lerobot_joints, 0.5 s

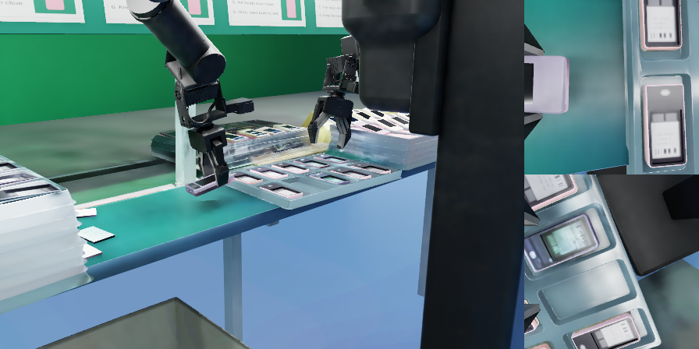R joints -46 -53 91 -136 37 20 69, 222 -59 111, 0 26 -96, 43 87 24, 71. L joints -89 69 -130 -126 20 36 -33, 294 258 65, -1 -20 -98, -99 14 -2, 52. Camera -628 980 384, 70 -66 -26, -69 -73 0
{"right_j1.pos": -46.3, "right_j2.pos": -52.8, "right_j3.pos": 90.9, "right_j4.pos": -136.3, "right_j5.pos": 37.1, "right_j6.pos": 20.2, "right_j7.pos": 68.6, "right_grip.pos": 67, "left_j1.pos": -89.1, "left_j2.pos": 68.8, "left_j3.pos": -130.2, "left_j4.pos": -125.6, "left_j5.pos": 19.6, "left_j6.pos": 36.4, "left_j7.pos": -32.6, "left_grip.pos": 49}

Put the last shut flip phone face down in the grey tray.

{"right_j1.pos": -42.5, "right_j2.pos": -57.7, "right_j3.pos": 85.8, "right_j4.pos": -137.6, "right_j5.pos": 28.5, "right_j6.pos": 23.9, "right_j7.pos": 60.1, "right_grip.pos": 68, "left_j1.pos": -91.6, "left_j2.pos": 78.1, "left_j3.pos": -125.0, "left_j4.pos": -129.0, "left_j5.pos": 25.1, "left_j6.pos": 27.6, "left_j7.pos": -36.3, "left_grip.pos": 36}
